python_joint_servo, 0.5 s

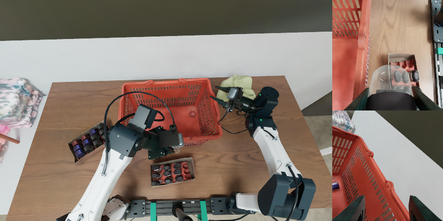R joints -9 89 66 16 -68 -36, 422 -159 340, 52 86 -5, 76 -43 49, 43. L joints -29 81 93 -80 34 51, 210 33 309, 2 -64 -77, -100 -6 2, 41. Camera 46 59 916, 46 -2 -89, -3 -100 0
right.servo_j([-0.153, 1.555, 1.149, 0.283, -1.188, -0.633])
right.gripper.move(0.043)
left.servo_j([-0.505, 1.407, 1.626, -1.394, 0.597, 0.892])
left.gripper.move(0.041)

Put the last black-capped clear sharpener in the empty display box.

right.servo_j([-0.201, 1.573, 1.208, 0.254, -1.209, -0.655])
right.gripper.move(0.044)
left.servo_j([-0.863, 1.425, 1.504, -1.292, 0.243, 1.462])
left.gripper.move(0.035)
